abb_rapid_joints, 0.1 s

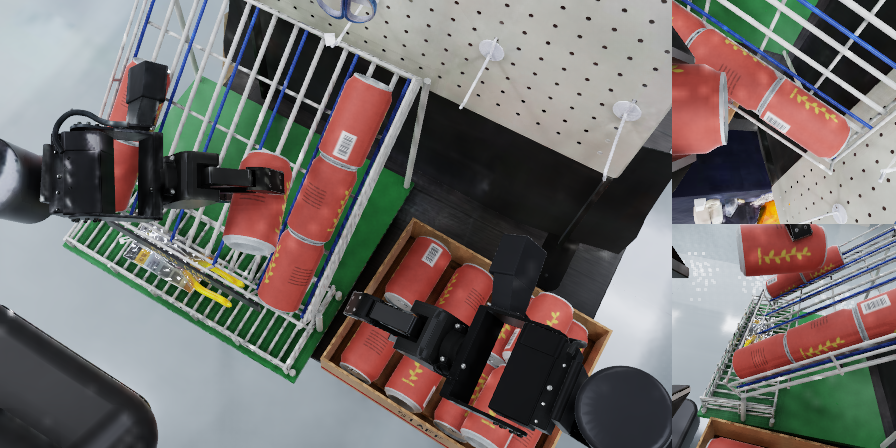R joints -48 -64 62 -109 -138 49 -20, 365 -94 323, 7 77 -63, 18 -63 -75, 77. L joints -17 59 -39 -129 127 6 40, 434 102 333, 59 -56 -57, 13 -64 76, 64. Camera 140 -177 1111, 35 21 -91, 51 -86 0
T_ROB_R: MoveAbsJ [-47.9,-63.6,61.6,-108.8,-137.6,49.2,-19.7], vmax, fine, tool0;
T_ROB_R: g_MoveTo 76.7;
T_ROB_L: MoveAbsJ [-17.1,59.3,-39.2,-128.8,126.6,5.9,39.7], vmax, fine, tool0;
T_ROB_L: g_MoveTo 64.2;

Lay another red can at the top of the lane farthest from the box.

T_ROB_R: MoveAbsJ [-48.2,-67.1,62.9,-110.8,-138.0,48.3,-27.6], vmax, fine, tool0;
T_ROB_R: g_MoveTo 77.9;
T_ROB_L: MoveAbsJ [-25.3,61.8,-38.6,-127.2,128.2,11.5,51.3], vmax, fine, tool0;
T_ROB_L: g_MoveTo 23.3;
